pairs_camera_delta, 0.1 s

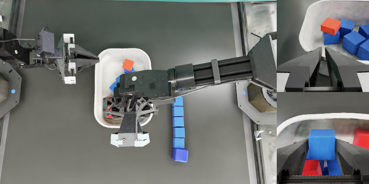R -21 70 615, 1 40 91, -100 4 -1, 29. L -142 -106 632, 96 -3 29, 10 97 -21, 0. Camera 677, 4 -21 -98

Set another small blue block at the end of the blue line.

R: position x=+13 y=-16 z=-49 rotation rx=-0.1 ry=-1.2 rz=+0.3 grip=-12 | L: position x=+0 y=+3 z=+5 rotation rx=-0.3 ry=-1.0 rz=+0.8
